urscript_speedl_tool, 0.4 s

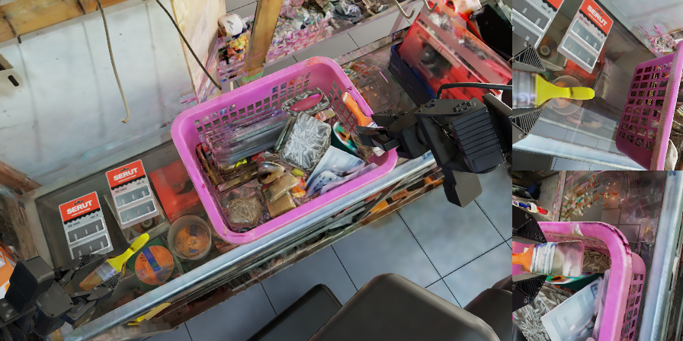R 225 646 351, -29 81 51, -81 8 -58, 35. L -291 752 87, 43 75 51, 74 2 -67, 44. Camera 840, 0 93 37, 100 0 0

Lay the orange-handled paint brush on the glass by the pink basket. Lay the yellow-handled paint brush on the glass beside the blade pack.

speedl(in_tool([0.000, 0.000, 0.000, 0.00, 0.00, 0.00]), a=5) # right
rq_move(210) # right
speedl(in_tool([-0.106, -0.036, -0.018, -0.22, -0.04, 0.23]), a=5) # left
rq_move(191) # left
